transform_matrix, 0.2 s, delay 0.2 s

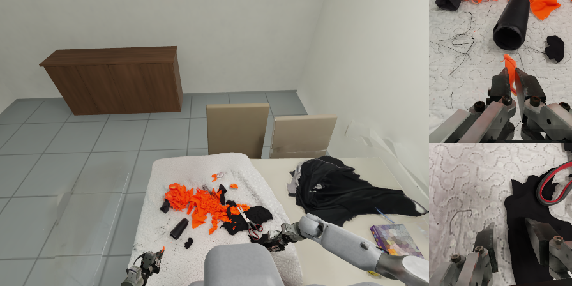R 304 -201 45, 1 53 -85, 100 0 1, 34. L 289 318 84, 76 -30 -58, -37 -93 0, 8. Camera -57 47 1202, 69 0 -72, -3 -100 -2
right matrix: 0.000 1.000 0.006 0.304 0.850 -0.003 0.527 -0.201 0.527 0.005 -0.850 0.045; gripper: 0.034
left matrix: 0.537 -0.369 0.758 0.289 -0.216 -0.929 -0.300 0.318 0.815 -0.003 -0.579 0.084; gripper: 0.008

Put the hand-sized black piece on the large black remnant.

right matrix: 0.004 1.000 0.002 0.300 0.850 -0.005 0.527 -0.198 0.527 -0.001 -0.850 0.035
left matrix: 0.537 -0.369 0.758 0.289 -0.216 -0.929 -0.299 0.318 0.815 -0.003 -0.579 0.084; gripper: 0.000
